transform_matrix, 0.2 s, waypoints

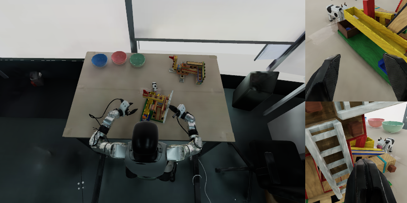R 352 -131 108, 57 82 -1, 82 -57 -2, 0. L 340 111 103, 61 -72 -33, -76 -65 2, 53. Camera -180 -18 1139, 48 0 -88, 4 -100 2
right matrix: 0.020 0.818 0.575 0.352 -0.001 -0.575 0.818 -0.131 1.000 -0.017 -0.010 0.108; gripper: 0.000
left matrix: 0.229 -0.758 0.611 0.340 -0.241 -0.652 -0.719 0.111 0.943 0.017 -0.332 0.103; gripper: 0.053

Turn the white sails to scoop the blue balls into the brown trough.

right matrix: 0.004 0.833 0.554 0.323 0.001 -0.554 0.833 -0.118 1.000 -0.003 -0.003 0.102
left matrix: 0.230 -0.757 0.611 0.340 -0.240 -0.653 -0.718 0.111 0.943 0.019 -0.332 0.103; gripper: 0.054
